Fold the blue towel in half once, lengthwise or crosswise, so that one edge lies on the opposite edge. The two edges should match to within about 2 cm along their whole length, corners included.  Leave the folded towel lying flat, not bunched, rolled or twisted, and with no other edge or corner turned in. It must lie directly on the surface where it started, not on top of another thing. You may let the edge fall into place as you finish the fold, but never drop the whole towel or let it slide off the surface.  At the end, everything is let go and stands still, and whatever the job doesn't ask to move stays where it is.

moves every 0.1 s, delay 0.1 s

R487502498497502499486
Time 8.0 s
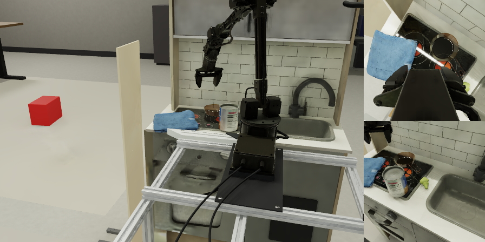C522 R522580533488595528405497470056

R474503497495504499486
R463505495494502498491
R457504498497501499500
R458503498498501500500
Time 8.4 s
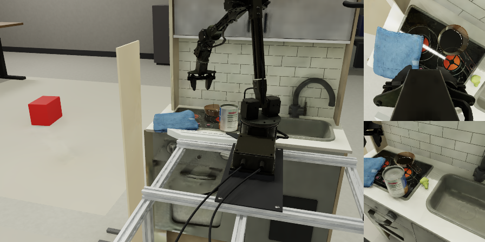C522 R515582530492598520403497477042

R458505498497500500500
R457507498497501499500
R459508498497501499500
R459511497497501500500
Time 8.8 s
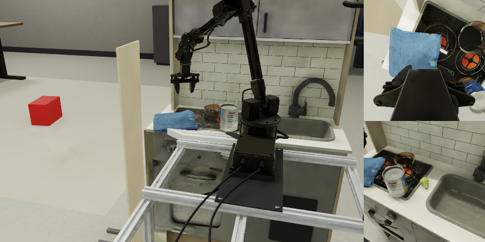C522 R501585529495599515402498482042

R459514497496502500500
R462514497496501499500
R464519497497501500500
R466523497497502500500
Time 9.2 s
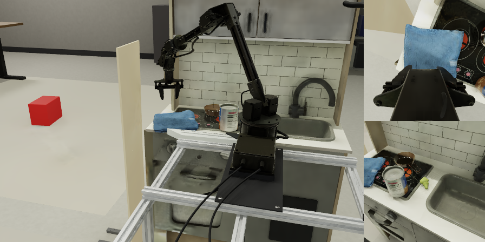C522 R488591527498600509401499486042

R468525496496502500500
R476526498496502500500
R484524499497502500500
R490522500497502501500
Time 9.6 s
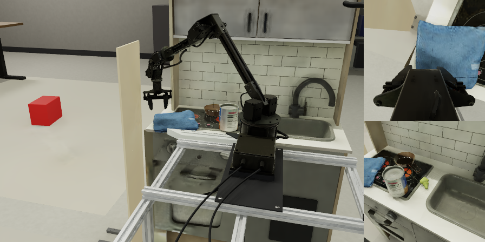C522 R479600526502600504401502489042

R490517501498502502500
R491513501
R491510502499501502500
R491505501
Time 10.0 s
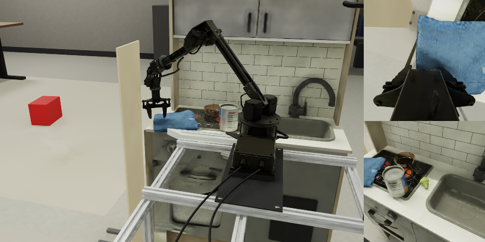C522 R478607526503600500400503491042

R492504502
R493505501
R493506502
R493506502
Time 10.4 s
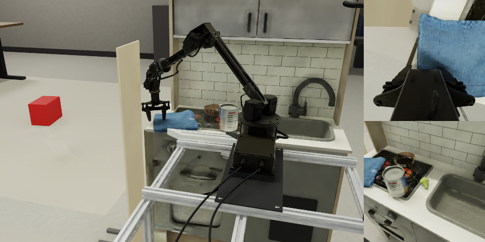C522 R478610526504600498400503491042

R493506502
R493503502
R493502502
R494502502
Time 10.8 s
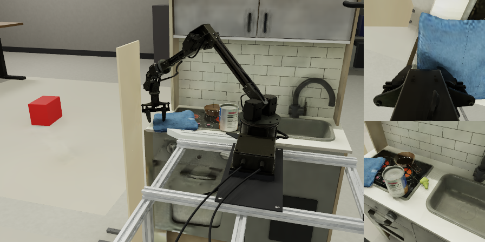C522 R478610526503600498400503491042

R494502502
R494502502
R495502501
R497501500
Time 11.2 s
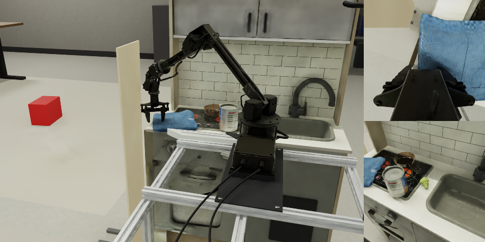C522 R477611526502600499400502491042

hold
hold
hold
R500501500500500500460
R500501500500500500460
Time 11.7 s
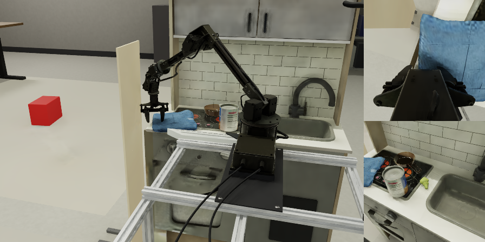C522 R476611526501600499400501491035

R500500499500500500471
R502500500500500499491
R502500501500500499492
R502500501500500499492
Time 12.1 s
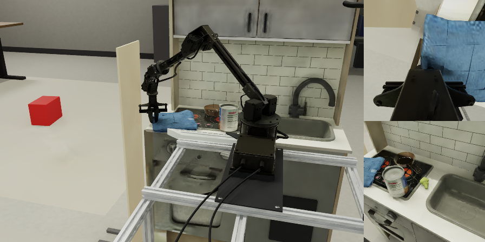C522 R475611526501600499400501491009

hold
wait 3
R500492500500500508509
R501484500499500516500
R505478501498500520500
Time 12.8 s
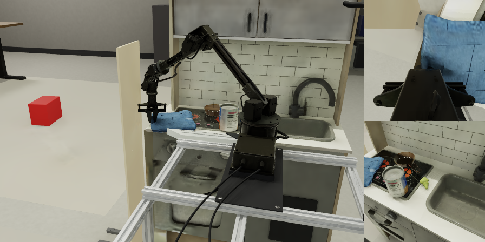C522 R473610526493600500401493491009

R514478499497501518500
R520479500497502517500
R524479499497501517500
R530479500497501518500
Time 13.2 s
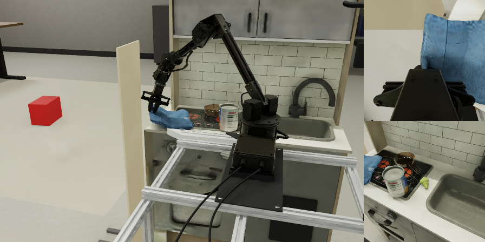C522 R474601527464593497407464489009

R534480501497503518500
R537483501497503515500
R539486500497502513500
R539494499496502511500
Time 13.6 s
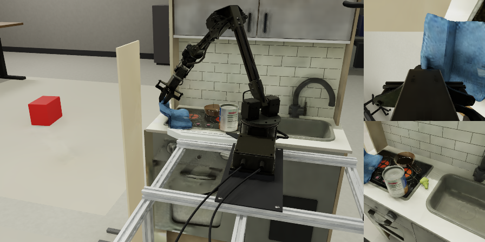C522 R484593529442581496419442490009

R539500498496502510500
R537508497497502506500
R533513496497502503500
R522510494496501501500
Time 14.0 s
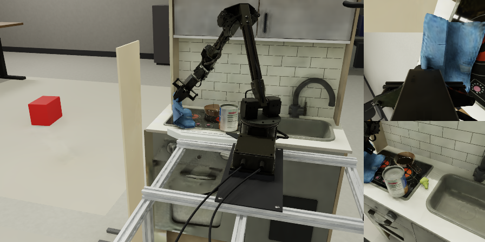C522 R496593531433574496427433490009

R517511493496501500500
R515514491497500500500
R515515490497500500500
R514513491496500500500
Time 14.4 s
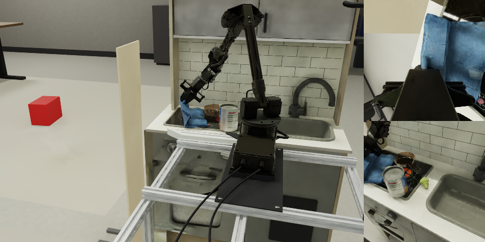C522 R501595532432573497428432490009

R512510492496500499500
R511509491496500499500
R510508491497500499500
R510508491
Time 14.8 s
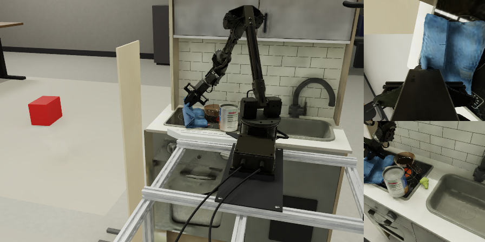C522 R505597533432573497427432492009

R510509490497500499500
R509508490497500498500
R506507490497499499500
R504506489497499499500
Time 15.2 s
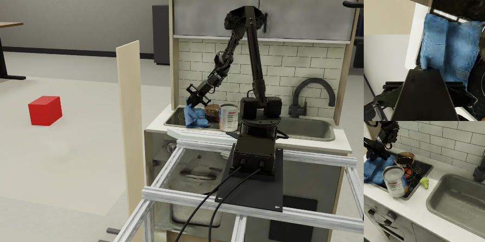C522 R506598533432573498427432492009

R504506489497499499500
R504504490497499499500
R504504490497499499500
R503502493
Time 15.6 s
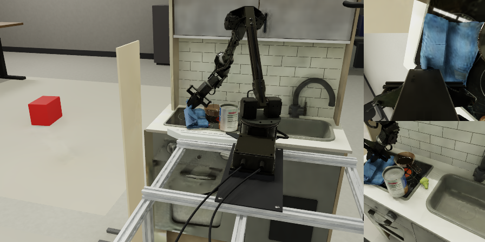C522 R507599532432574496427432492009

R502501496
R501501498
hold
hold
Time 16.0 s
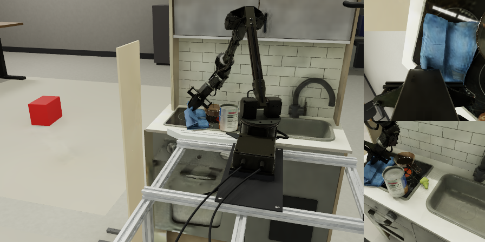C522 R508600531433574495426433493009

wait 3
R493493499500500492500
R485487498501500484500
R476481500504500482500
R466479499505498482500
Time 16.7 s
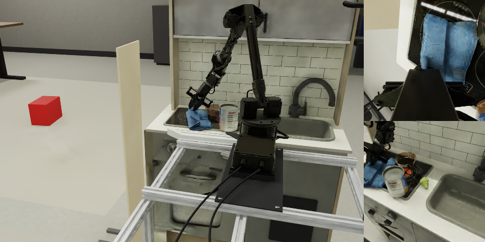C522 R507600528445583493417445497009

R464480502506498482500
R464480505507497484500
R470480509508497493500
R473482508507497493500
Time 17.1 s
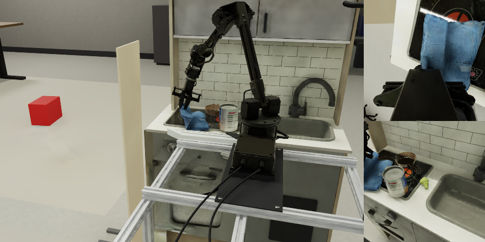C522 R500598525469595492405469496009

R476485508505500489500
R476486509506499492500
R476489505505498492500
R480492505504499490500
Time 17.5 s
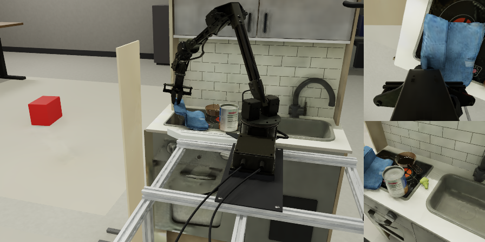C522 R494594525486599495401486493009

R480492507504499491500
R483492506504499496500
R484493506504500494500
R485492507505500490500
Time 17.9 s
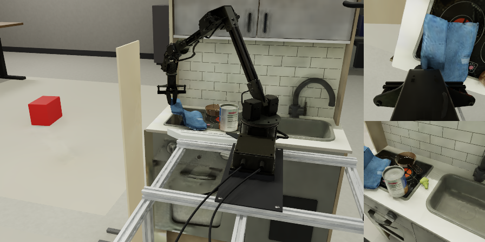C522 R492594525501600496400500492009

R484493507505499491500
R483493504505499491500
R485493505505500488500
R486494505504500494500
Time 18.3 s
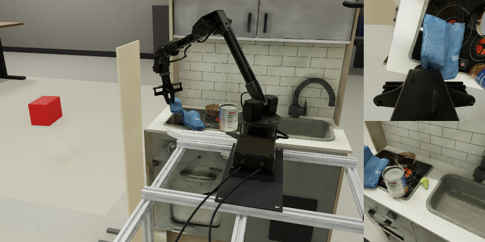C522 R491593526520598498402520492009

R486495505503499501500
R489493505503500503500
R490492506503501503500
R491493506503500503500
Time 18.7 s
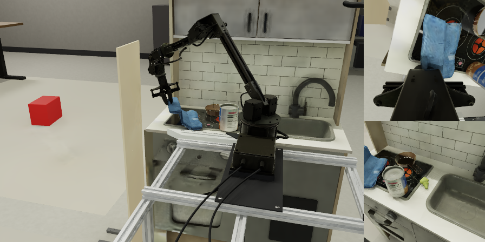C522 R489594526525597498404525491009

R491493505503500503500
R493494503503500502500
R495496502
R497498501
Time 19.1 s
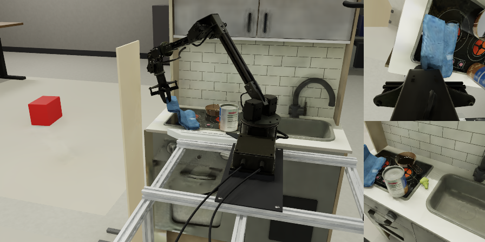C522 R488593527524597500403524492009

R498498502
hold
hold
hold
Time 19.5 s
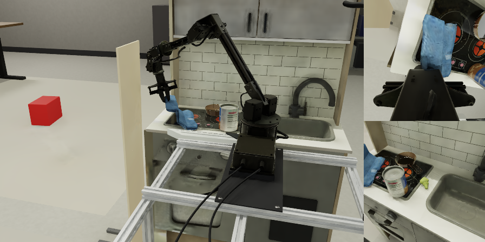C522 R487592527523597501403523492009

hold
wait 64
R504499500499500508500
R507497500498500516500
R511495499497500520500
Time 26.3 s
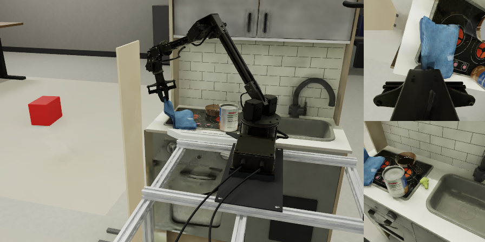C522 R485591528515599504402515491009

R521497498495502518500
R525502497495502518500
R525504497495502518500
R525504496495502518500
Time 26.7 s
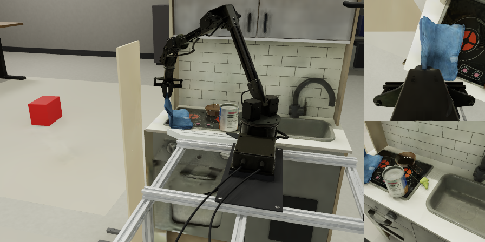C522 R488589529485599501402485489009

R525505497495502519500
R527507497495502518500
R528509496495503518500
R528512496495503518500
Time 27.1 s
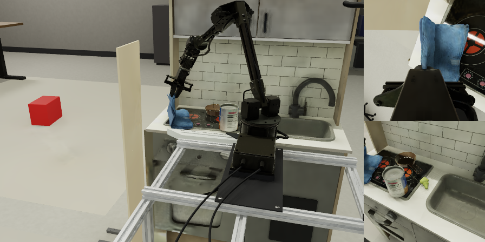C522 R493589530461592497409461488009

R529514496495503518500
R528517496494503518500
R526519494493503516500
R520520491492503511500
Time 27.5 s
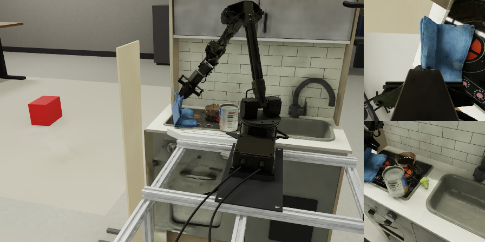C522 R501591532435576498425435487009

R516518490493502509500
R512515490494501510500
R511515490494501509500
R510515490494501507500
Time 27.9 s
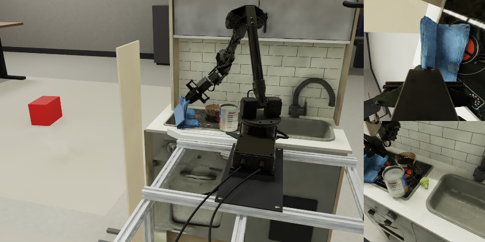C522 R505594533426567496434426489009

R509513490494501506500
R508512490495501506500
R508511491495501506500
R508510491495501505500
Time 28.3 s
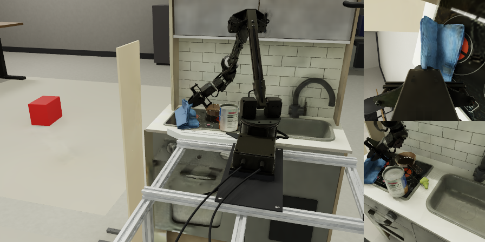C522 R508598532420559494441420490009

R505508491496501503500
R503506492496502501500
R502504492497501501500
R502504492497501501500
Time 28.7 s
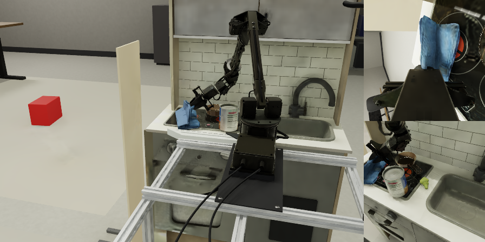C522 R509599532418557494444418491009

R502504492497501501500
R502504491496501501500
R502503493497501501500
R502503495
R501501497
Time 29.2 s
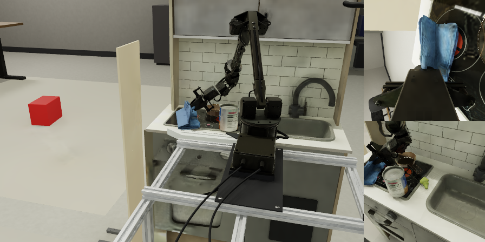C522 R509600531418556493444417493009

R500501498
hold
hold
R501499499500500500517
